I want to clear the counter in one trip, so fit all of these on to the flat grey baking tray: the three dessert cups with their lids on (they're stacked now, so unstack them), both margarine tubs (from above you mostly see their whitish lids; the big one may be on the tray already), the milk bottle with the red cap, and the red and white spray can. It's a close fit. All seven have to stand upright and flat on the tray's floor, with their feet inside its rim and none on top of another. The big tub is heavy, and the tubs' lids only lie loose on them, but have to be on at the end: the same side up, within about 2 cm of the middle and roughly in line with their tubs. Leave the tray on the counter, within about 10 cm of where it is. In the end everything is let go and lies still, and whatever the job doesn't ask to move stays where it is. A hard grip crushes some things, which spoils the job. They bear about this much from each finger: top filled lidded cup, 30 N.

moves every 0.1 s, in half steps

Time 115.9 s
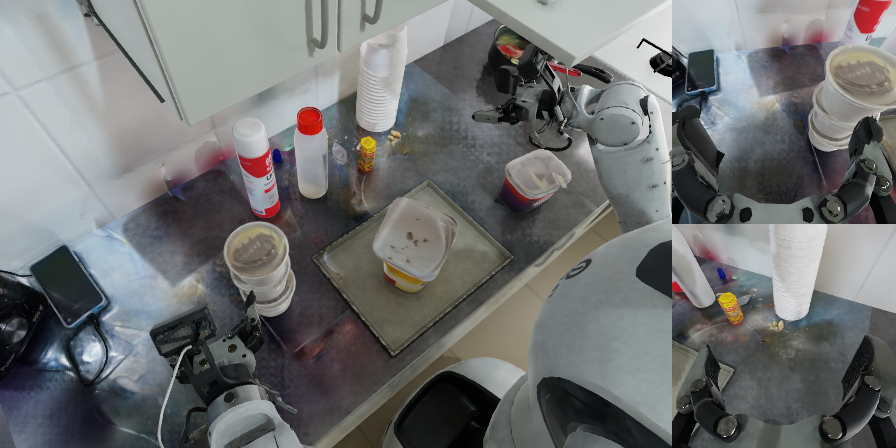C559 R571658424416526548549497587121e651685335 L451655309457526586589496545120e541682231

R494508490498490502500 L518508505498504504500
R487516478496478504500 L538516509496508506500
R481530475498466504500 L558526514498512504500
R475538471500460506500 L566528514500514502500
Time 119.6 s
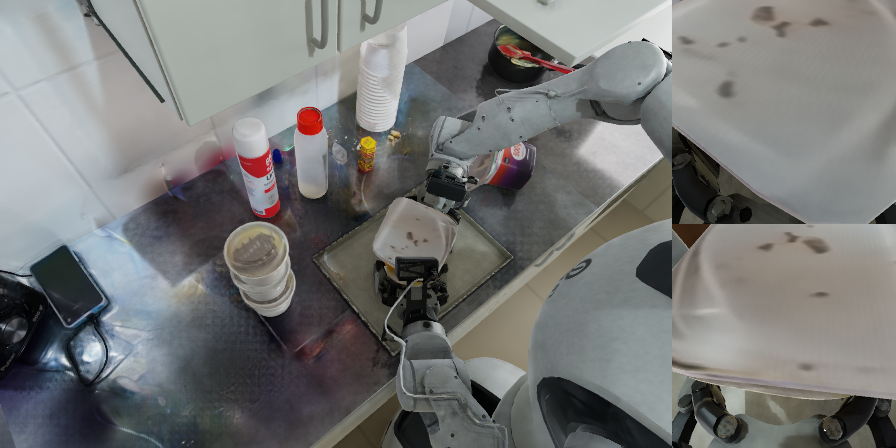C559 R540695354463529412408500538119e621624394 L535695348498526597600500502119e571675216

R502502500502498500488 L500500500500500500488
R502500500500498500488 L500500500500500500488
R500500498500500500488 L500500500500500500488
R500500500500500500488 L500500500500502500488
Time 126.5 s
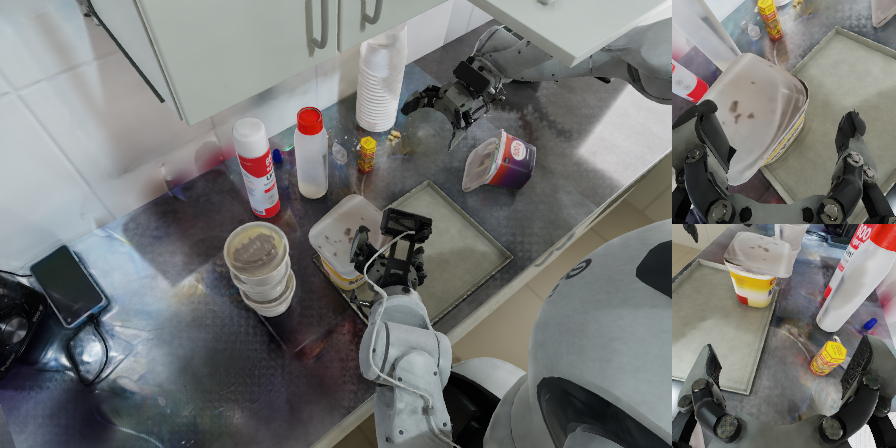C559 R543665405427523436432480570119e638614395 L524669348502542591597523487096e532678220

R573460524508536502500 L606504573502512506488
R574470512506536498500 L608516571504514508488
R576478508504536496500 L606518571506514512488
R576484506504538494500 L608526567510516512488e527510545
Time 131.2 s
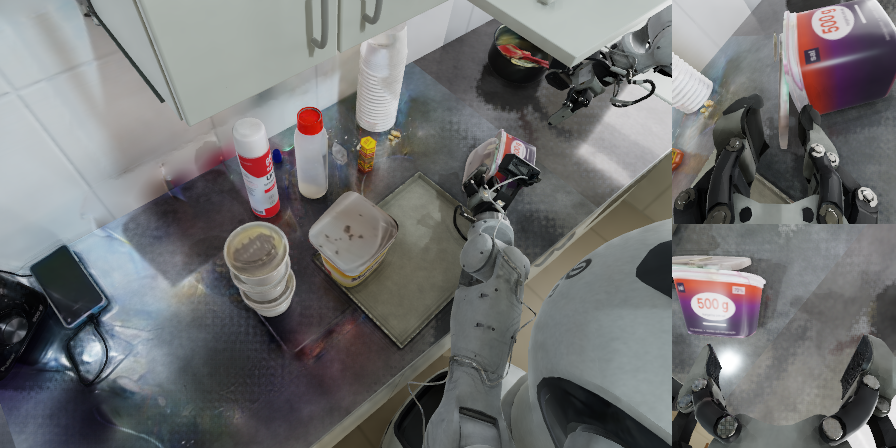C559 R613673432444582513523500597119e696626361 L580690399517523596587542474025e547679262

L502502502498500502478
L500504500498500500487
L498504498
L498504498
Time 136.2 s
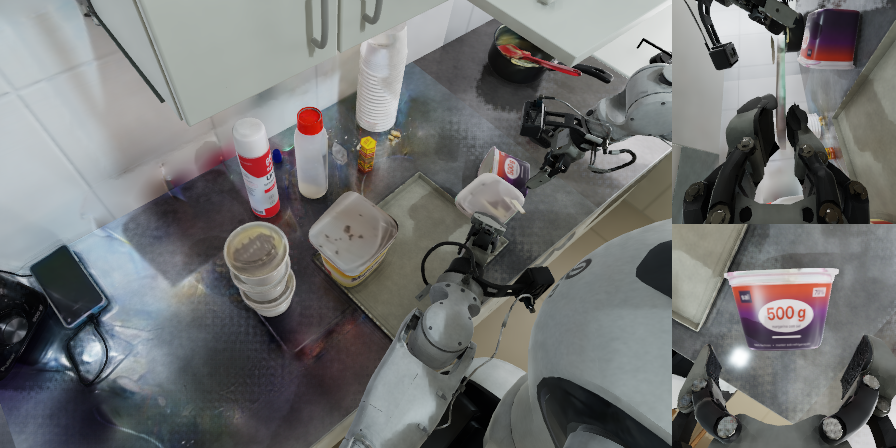C559 R598682397451586515529499596119e700627354 L569668357549511587492599492008e496661234

R488516502493498478500
R488516504493500476500
R486518502493498476500
R488520504493498476500
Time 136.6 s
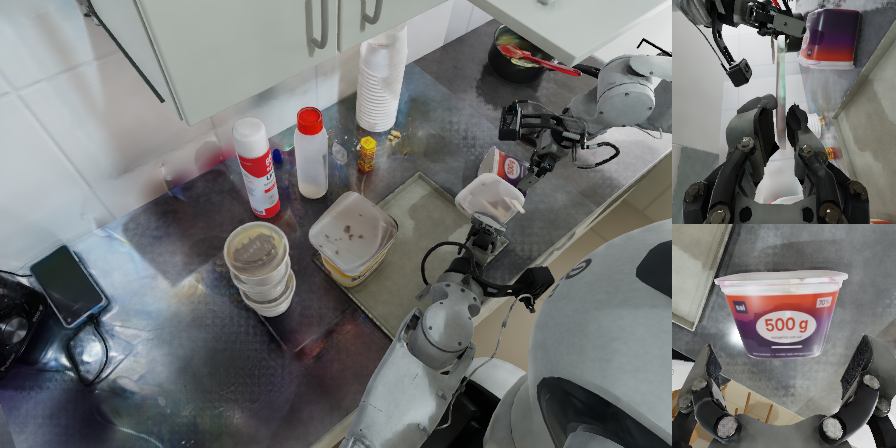C559 R595685397467594510528500596119e691622369 L569668357549511587492599492008e496661234

R490520502493498476500
R490520502493500476500
R492522502493500474500
R494524502493498474500
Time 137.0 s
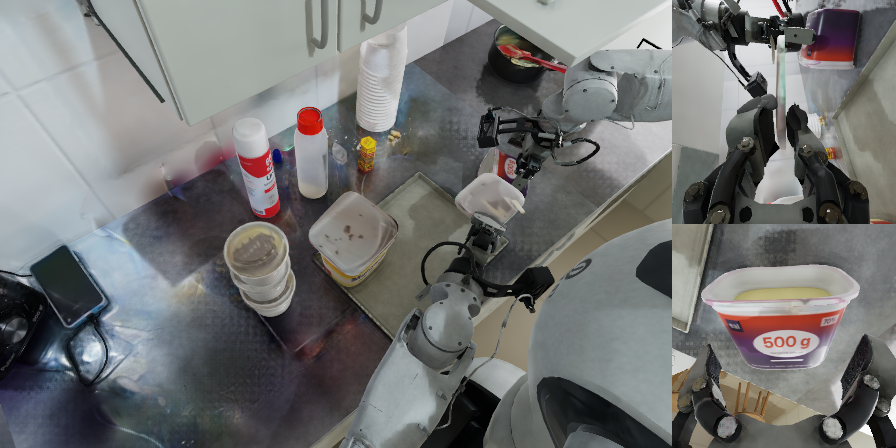C559 R594690398484599505528499596119e680617380 L569668357549511587492599492008e496661234

R494524502493498476500
R496524502493500476500
R498522500493500478500
R500522500493500480500
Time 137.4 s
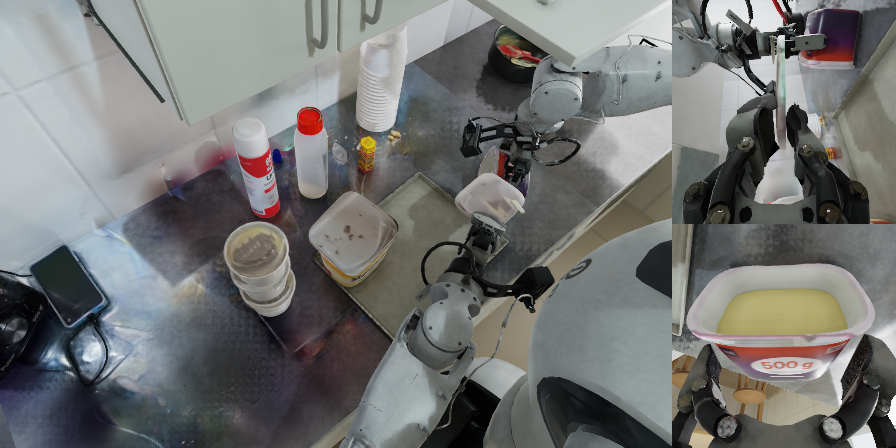C559 R593694398500600500528500596119e669615387 L569668357549511587492599492008e496661234

R502514500496500490494
R502504500500500496494
R502500500500500500487
R500500500500500500487
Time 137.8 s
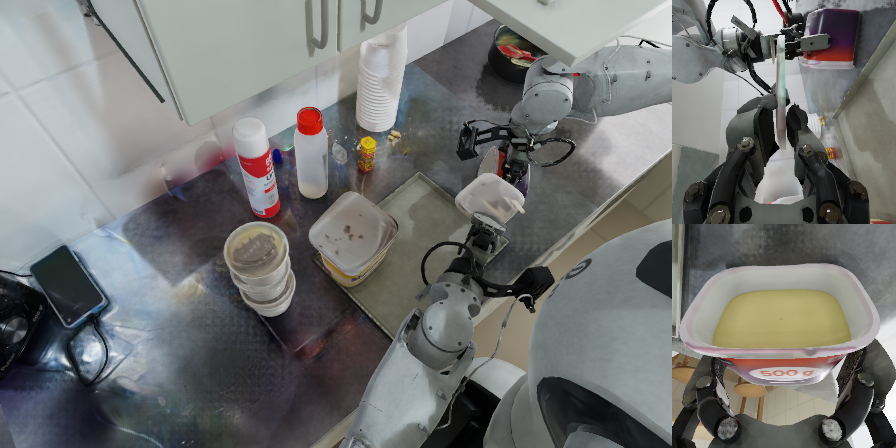C559 R593695398503600500528500596111e666614389 L569668357549511587492599492008e496661234

R500500500500500500489
R502500500500500500493
R502500500500500500494
R500502500500500498495
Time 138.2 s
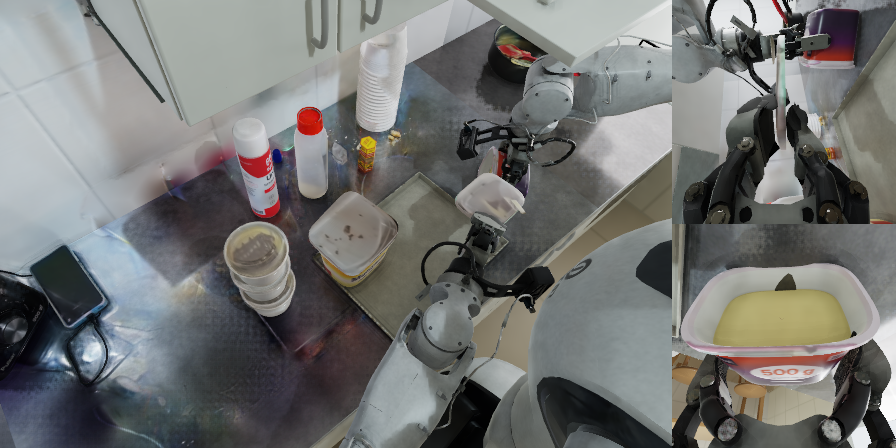C559 R593695398503600500528500596105e667614389 L569668357549511587492599492008e496661234

R500502500500500498495
R500500500500500500505
R502500500
hold
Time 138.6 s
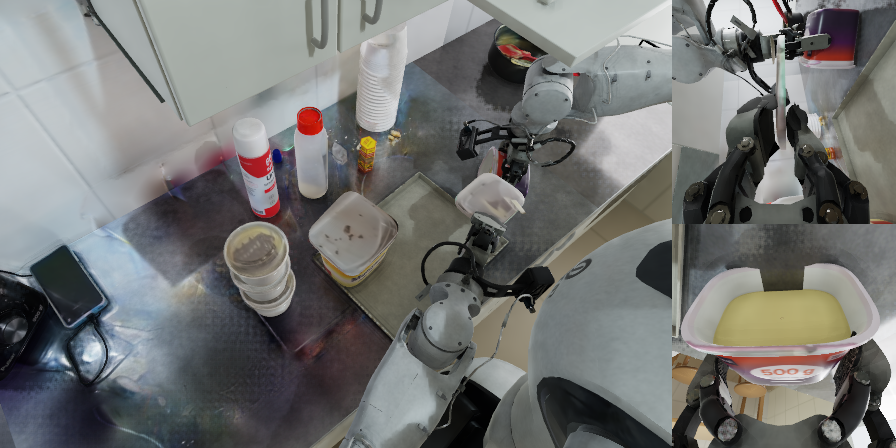C559 R593695398503600500528500596105e667615388 L569668357549511587492599492008e496661234

hold
hold
R504498498502500506504
R506496498504500514500
R510492498505500522500
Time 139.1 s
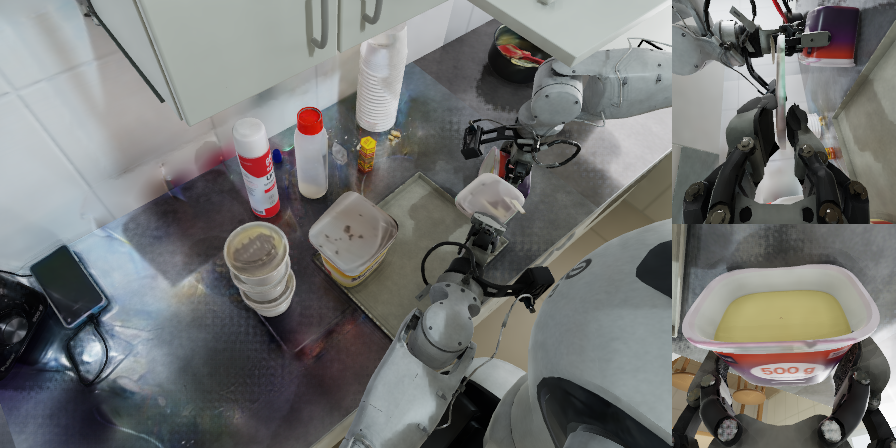C559 R594695398496600502528499596104e672616386 L569668357549511587492599492008e496661234

R512490496507500526500
R514490496509500528504
R512490496509500530500
R512490496507502528500
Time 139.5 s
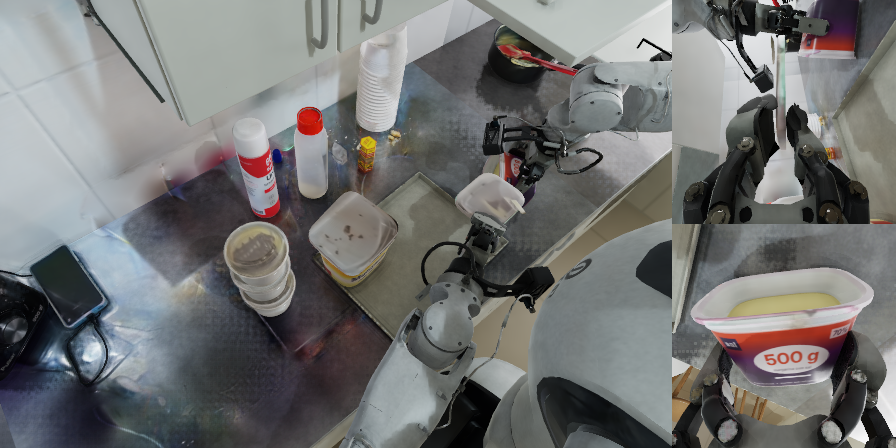C559 R596694397479598507527499596099e685619376 L569668357549511587492599492008e496661234

R514492496507502528500
R516494495507500528500
R518496493507502528500
R500500500500500500500
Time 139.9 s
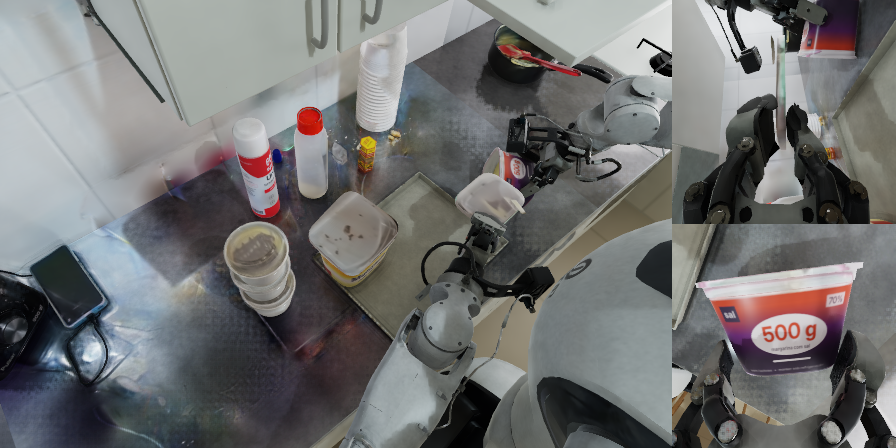C559 R599693396462592511528500596098e697624361 L569668357549511587492599492008e496661234

R500500500500500500500
R492492504504498508500
R504498500
hold
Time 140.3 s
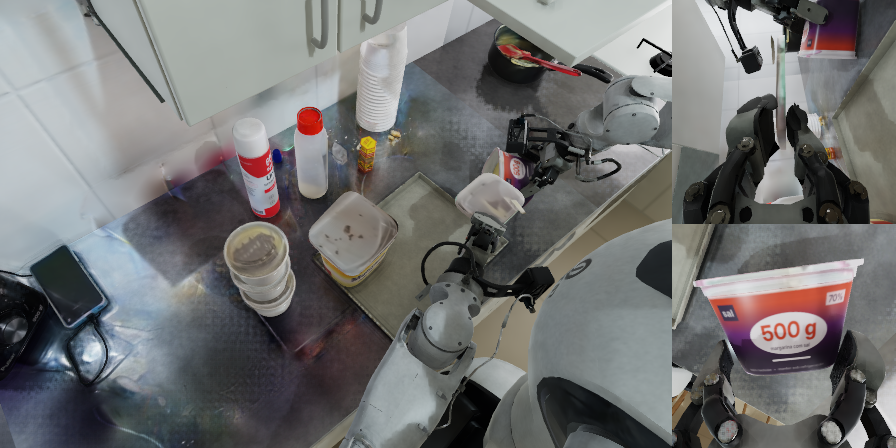C559 R599693396460591512527499596098e697624361 L569668357549511587492599492008e496661234

hold
hold
R498498502500500502522
R498498502502500502522
R500500502500500500514
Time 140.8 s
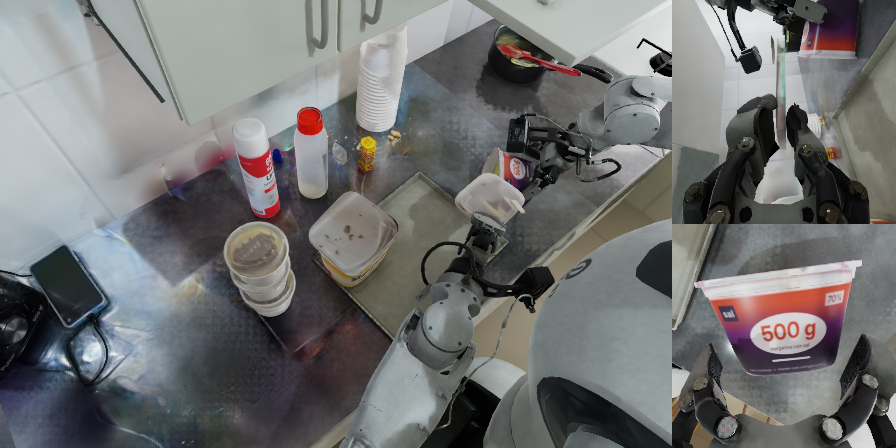C559 R599692397460591512527499596118e697624361 L569668357549511587492599492008e496661234

hold
hold
hold
hold
R498500500498498492500
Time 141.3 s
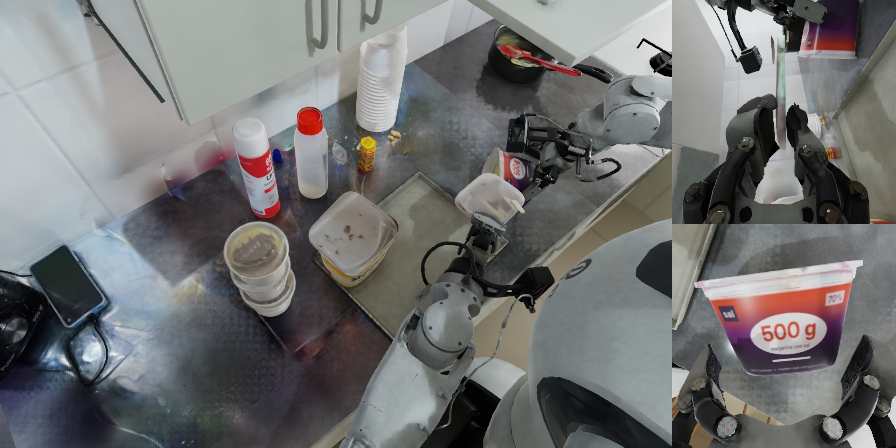C559 R599692396461591511527500596119e696623362 L569668357549511587492599492008e496661234

R496502502495496482500
R492502504495494476500
R490504504495494474500
R488504502493494474500
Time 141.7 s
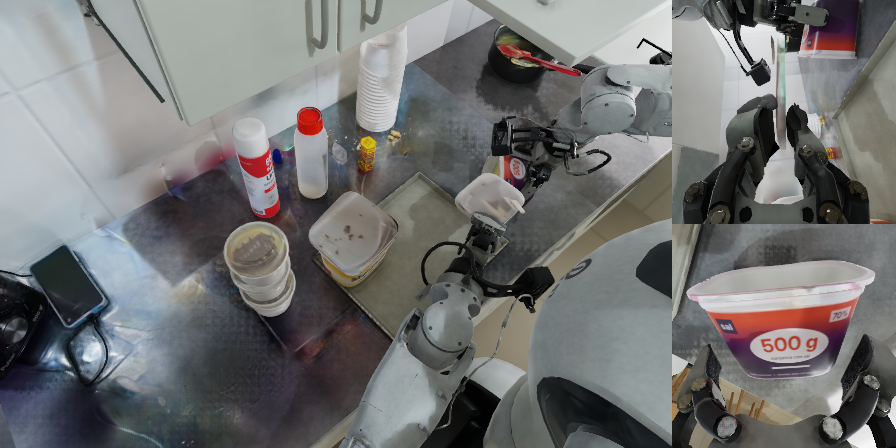C559 R598693397475597507524499597119e689621372 L569668357549511587492599492008e496661234

R488504502493494474500
R490504504495494472500
R490504504495494472500
R492506504495494478500
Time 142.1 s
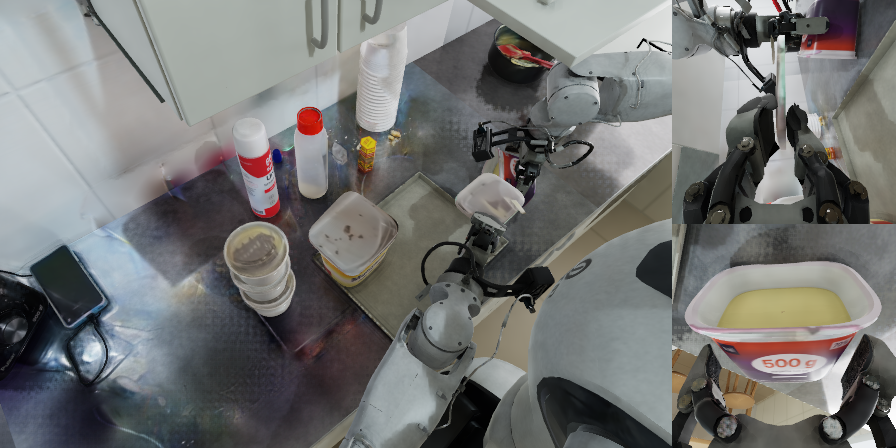C559 R596694397496600501520499598119e675616384 L569668357549511587492599492008e496661234

R494508502495496480500
R498506500498498488490
R498502500500500496490
R502502500500500500481
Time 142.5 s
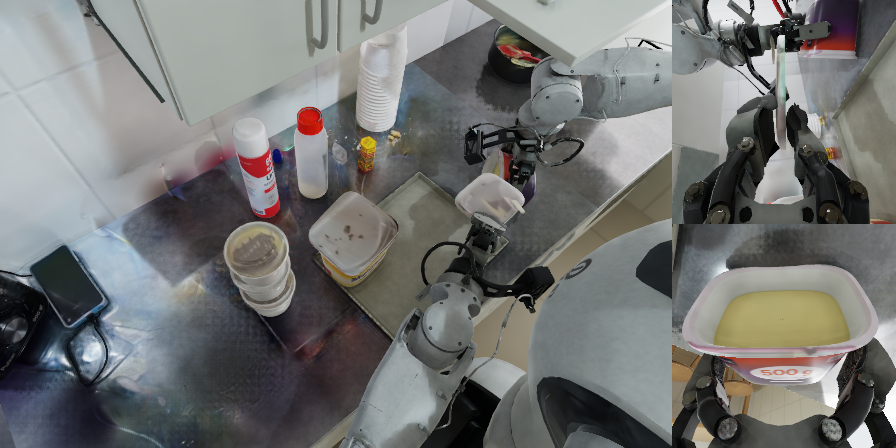C559 R596695398503600500518499598111e669615387 L569668357549511587492599492008e496661234

R502502498500500500481
R502502498500500500481
R504502498500500500482
R504502498498500500490
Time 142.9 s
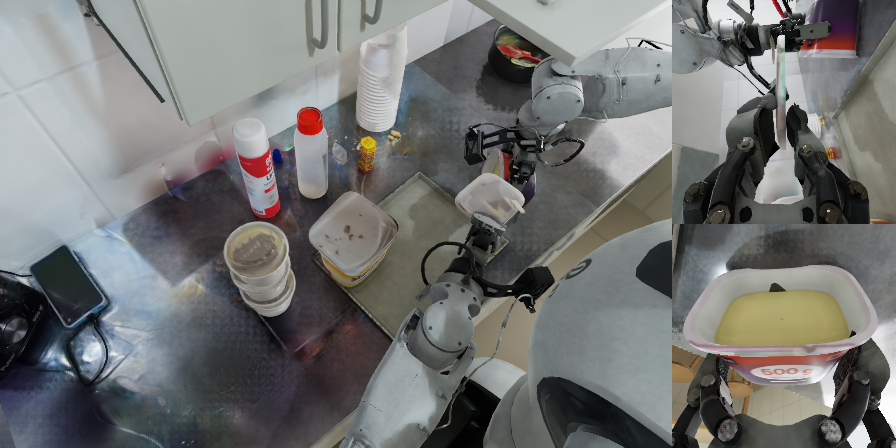C559 R596695398502600501518499598104e670615387 L569668357549511587492599492008e496661234

R502502498498500498490
R502502498500500498490
hold
hold
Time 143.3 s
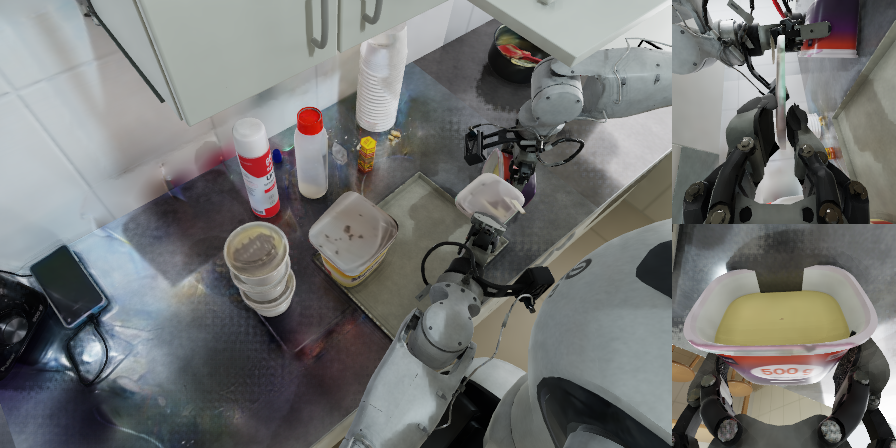C559 R596695398502600501518499598104e670615387 L569668357549511587492599492008e496661234

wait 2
R506502498500502504490
R510502498500502510490
R512498498500500514490
R512496498503500518490
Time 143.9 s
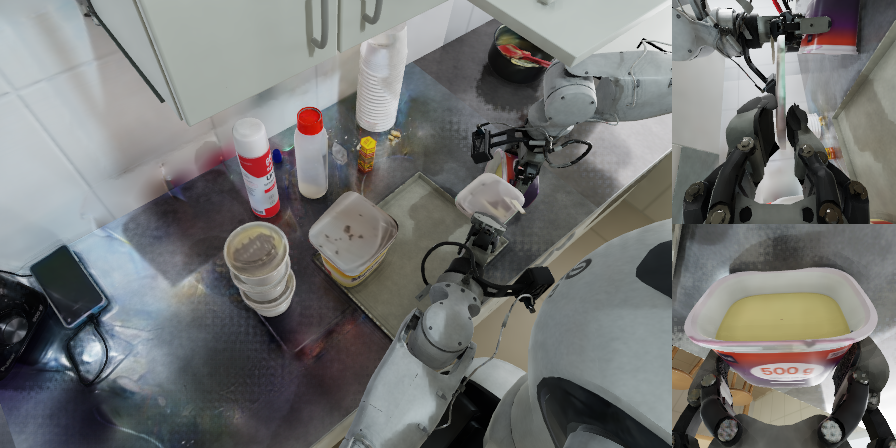C559 R597695397494600501518500598103e676617383 L569668357549511587492599492008e496661234

R512496498503500520490
R510494498505500520490
R510492500505502520490
R508492500505502520490
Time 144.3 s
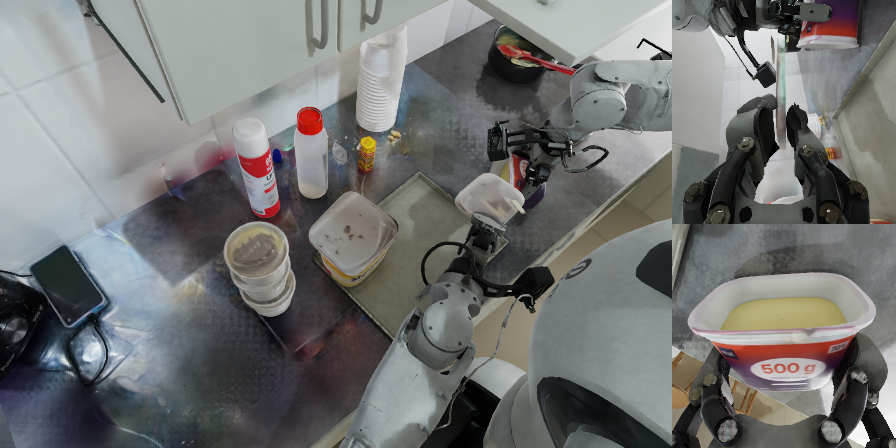C559 R600694396481598503518500598101e686620374 L569668357549511587492599492008e496661234

R506492502505502520490
R506492502505500520490
R508492502505500518490
R508494502505502516490
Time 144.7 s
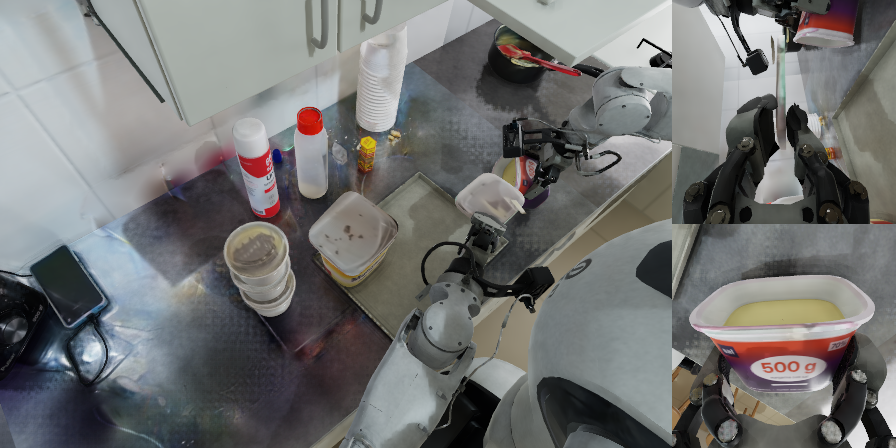C559 R601694396469595505518500598100e693623366 L569668357549511587492599492008e496661234

R502496502502500508490
hold
R498496502
R498496504
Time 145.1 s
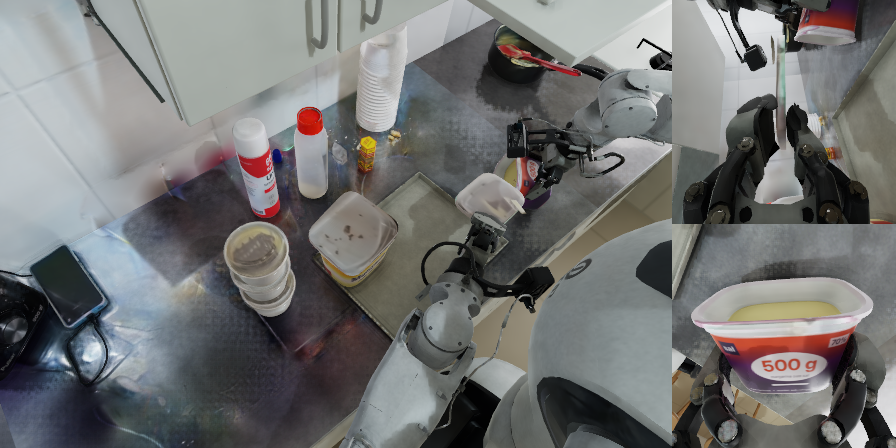C559 R602694396467594506518501598099e695623364 L569668357549511587492599492008e496661234

R496496504
R496496504
R498496504
R498498502500502502490
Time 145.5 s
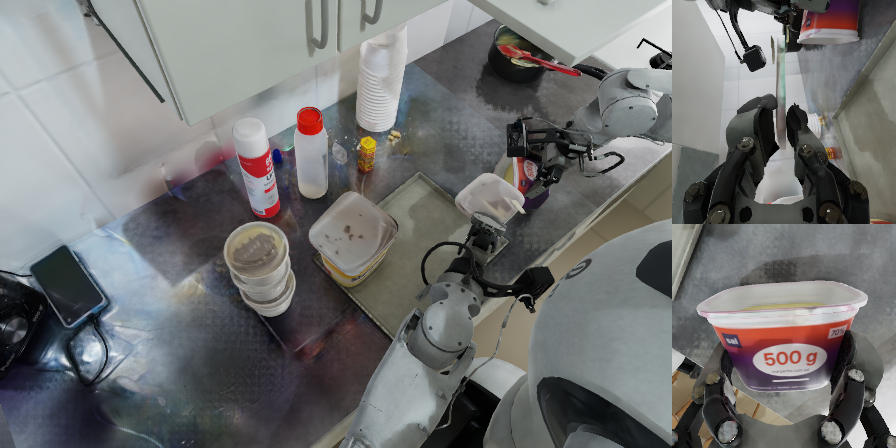C559 R602693396466594506518500598096e695623364 L569668357549511587492599492008e496661234

hold
R500500500500500500492
R500500500500500500492
R500500500500500500493
R500500502500508500504
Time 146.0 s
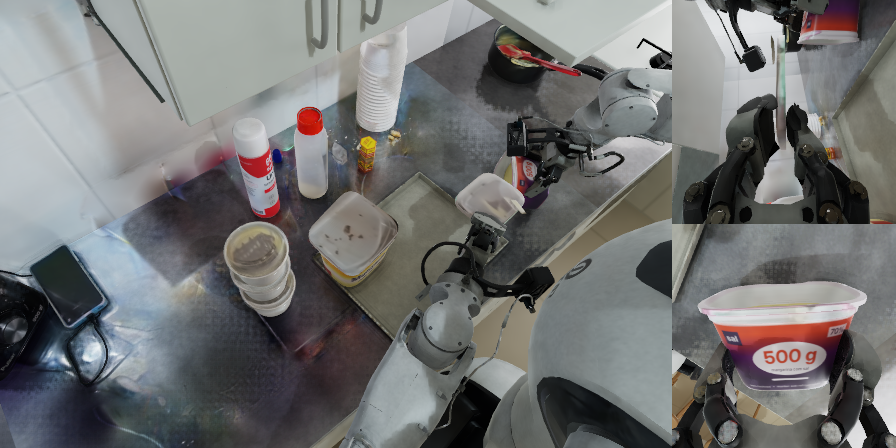C559 R601693397466594507520500598093e695623364 L569668357549511587492599492008e496661234

R500500506502516500500
R500502506500524500500
R500504508500530500500
R502506508500532498500
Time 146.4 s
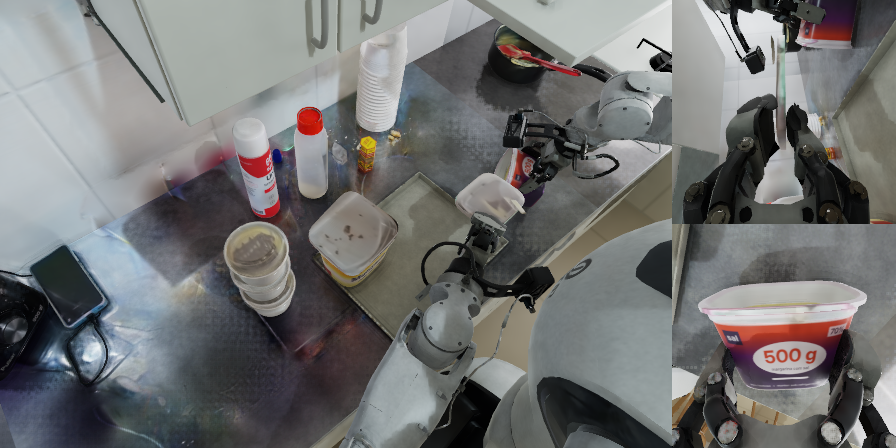C559 R601693399468594514539499592093e695623364 L569668357549511587492599492008e496661234

R502506506498530498500
R502506506498530500506
R502506506498532500500
R502508504498532498500
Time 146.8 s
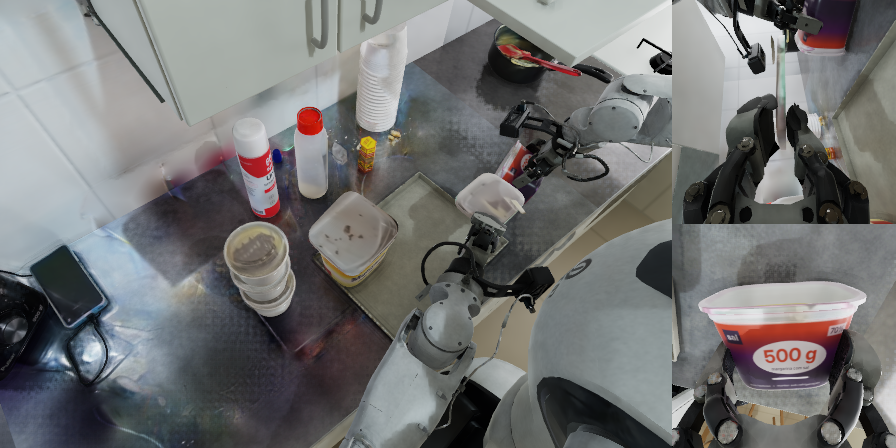C559 R602693401471593521558500582093e694623365 L569668357549511587492599492008e496661234

R502508504498532498500
R502508504498530498500
R502508504498530498500
R502508504498532498500
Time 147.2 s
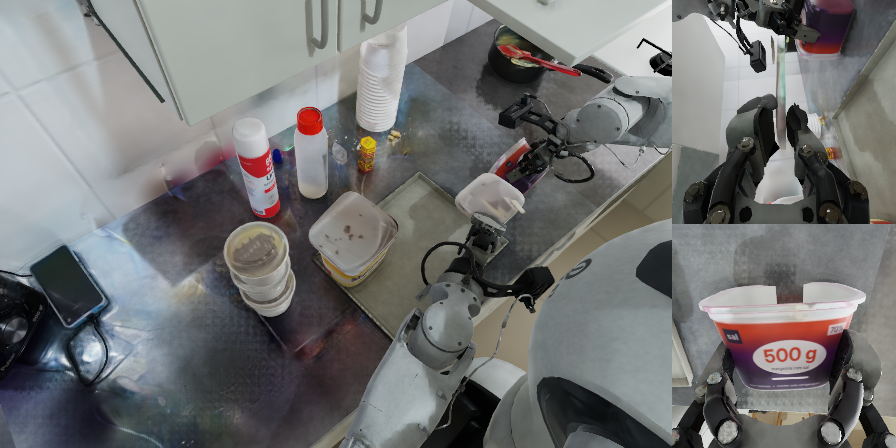C559 R602693404478593528578500563093e691622369 L569668357549511587492599492008e496661234

R502508504498530498500
R502508502498524498500
R502508500498520498500
R504508498498510498528
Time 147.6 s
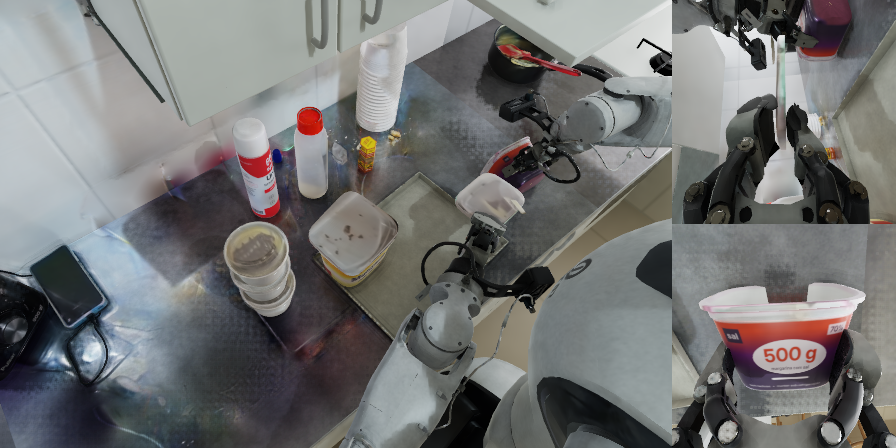C559 R602693405483593531587500549097e689621372 L569668357549511587492599492008e496661234

R504508494498502498528
R502504496498500500518
hold
hold
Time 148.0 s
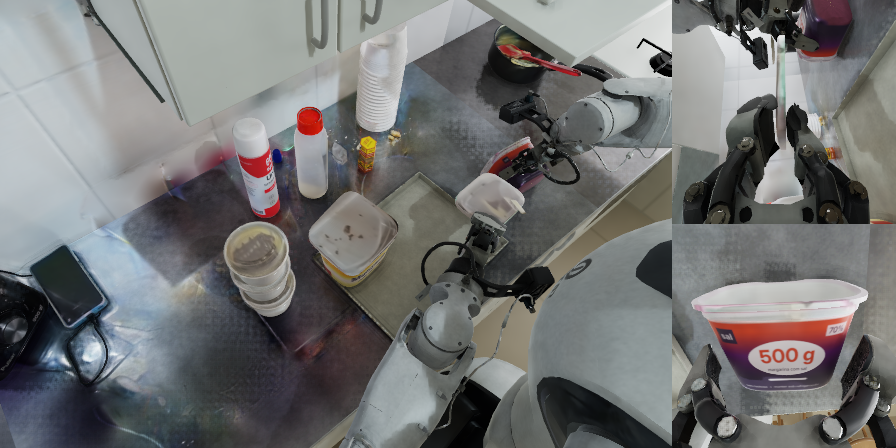C559 R602694405483594530587500548119e689621372 L569668357549511587492599492008e496661234

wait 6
R496474502504492502500
R492446504508486504500
R486438508510476508496
R486446508510468510500
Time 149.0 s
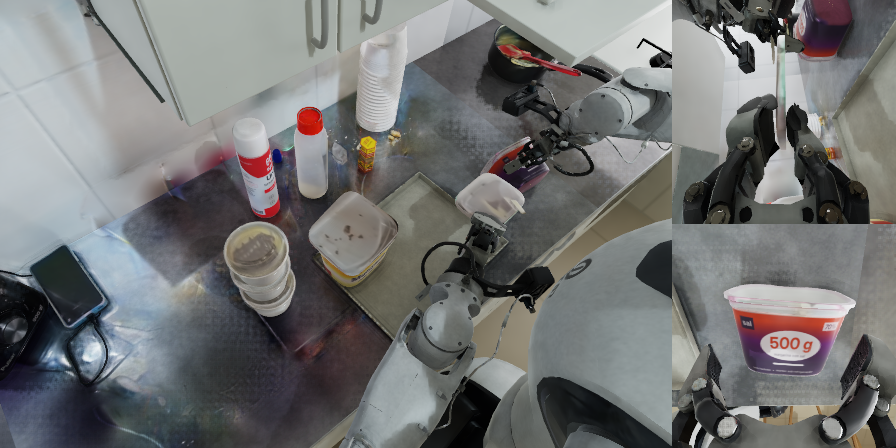C559 R600685405476592532579500561118e692622368 L569668357549511587492599492008e496661234

R490462508508464508490
R490472508506462506492
R492482512504462504487
R492486514504462504491
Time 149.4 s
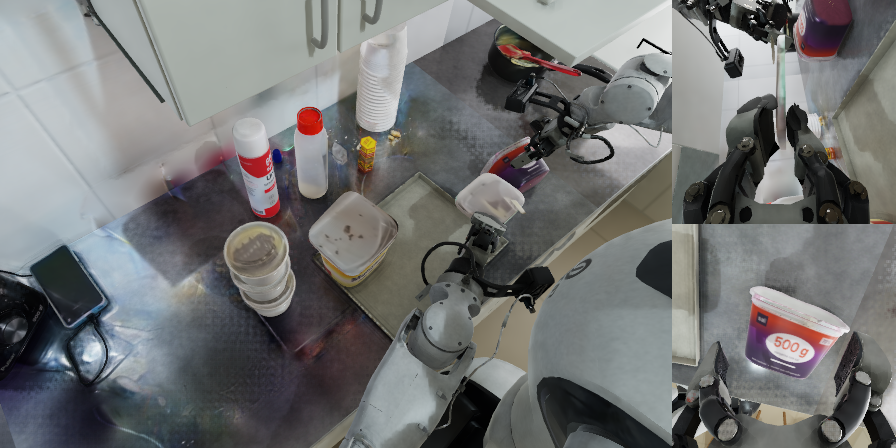C559 R598681406465590527560500580106e695624364 L569668357549511587492599492008e496661234

R492490512504462504487
R492492512502462504489
R492494512502462502487
R492494512502460502487e494484512
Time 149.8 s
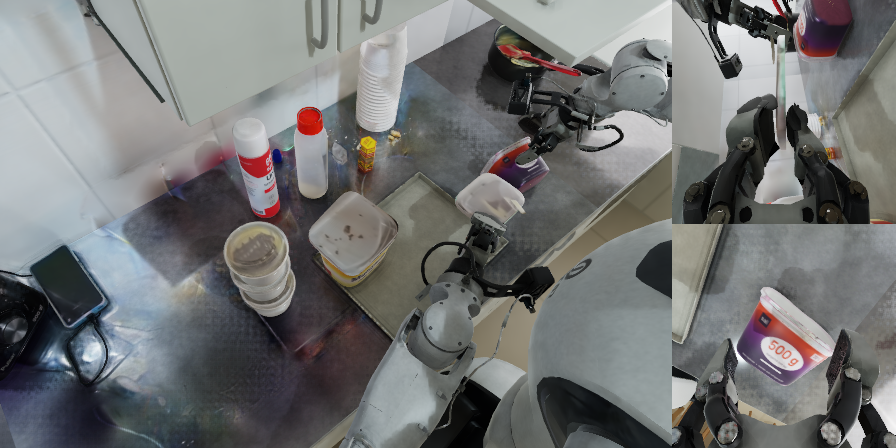C559 R596679408455588514530500595087e694624364 L569668357549511587492599492008e496661234

R490494510502460502487e491482516
R494500510500460500487
R494500508500458500487
R494500510502460500487
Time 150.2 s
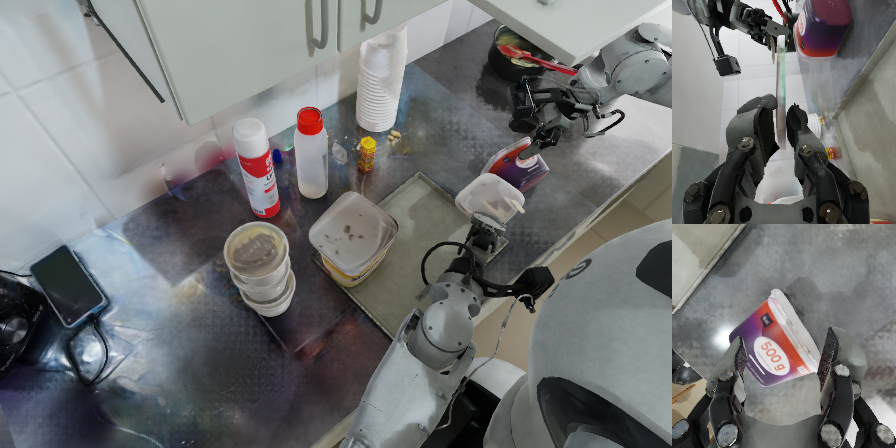C559 R595679409452588500499500600069e692621368 L569668357549511587492599492008e496661234

R494500508502460500487
R496502506502458500487
R498504506502466500488
R498504504502476500492
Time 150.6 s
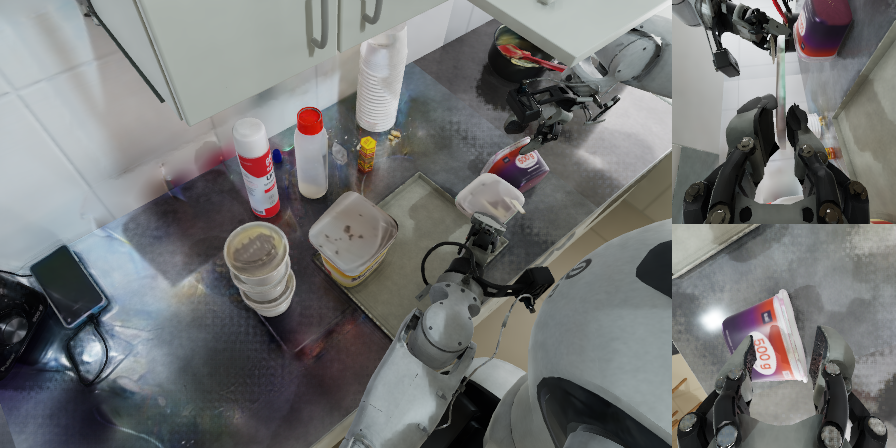C559 R594679409454588488471498596052e688620373 L569668357549511587492599492008e496661234

R498502502502488498500
hold
hold
hold
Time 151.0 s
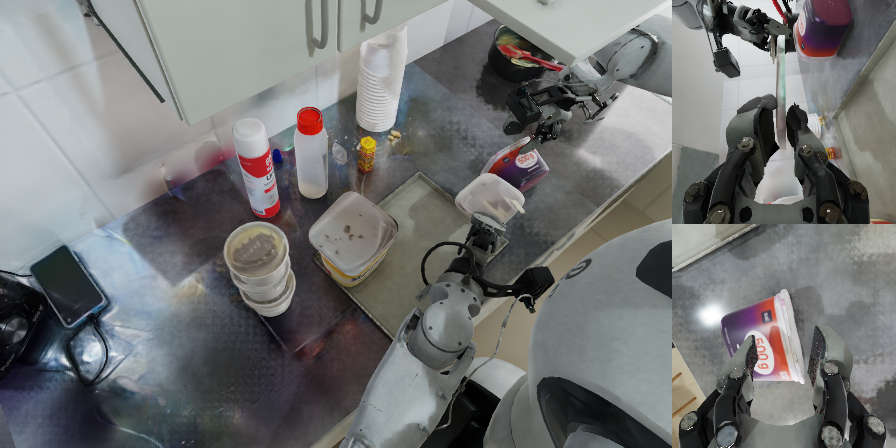C559 R594680409455588487468498595050e687620374 L569668357549511587492599492008e496661234

hold
R500502500498498496500
R502506498498496492500
R502512496498492488500
R504514494497492484500
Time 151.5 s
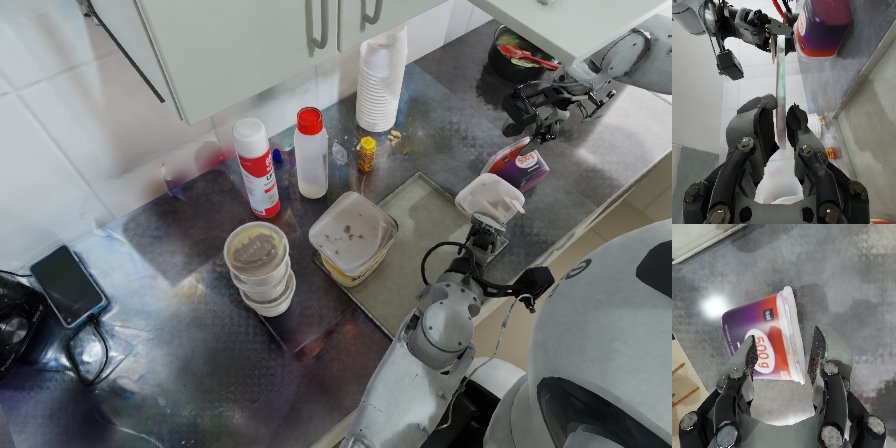C559 R594681409461591484465502594050e685619376 L569668357549511587492599492008e496661234

R504514494497492484500
R504514494499492484500
R504514494501492482500
R504514494501492482500
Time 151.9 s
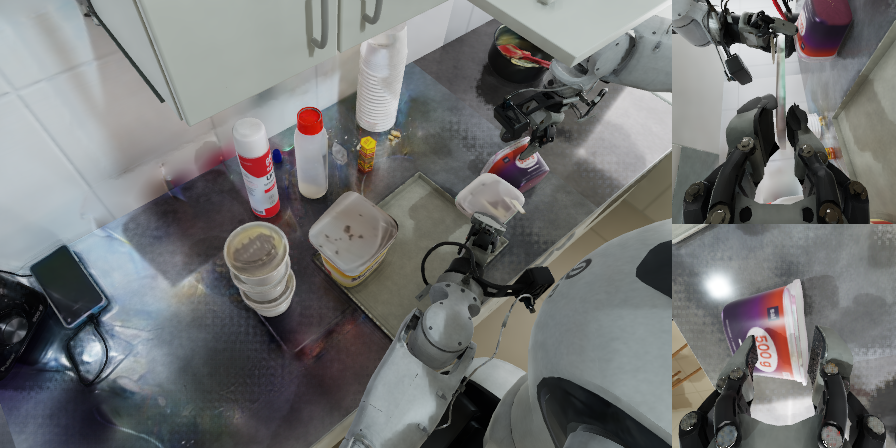C559 R595684408473595483461506592050e680618380 L569668357549511587492599492008e496661234

R504510492502494488500
R504508492502496492500
R504504492
R504502492500500500500
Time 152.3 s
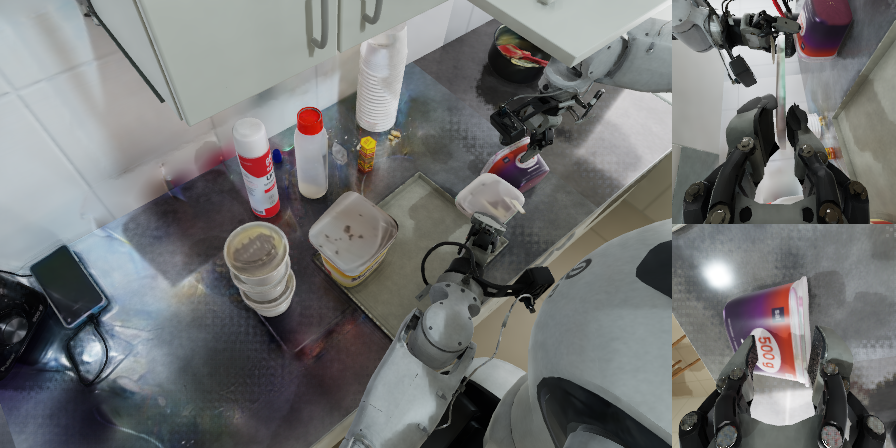C559 R596685407478596483459506591050e679617381 L569668357549511587492599492008e496661234

R504500492498500504500
R504498492
R506498492498502506500
R506496490500502508500
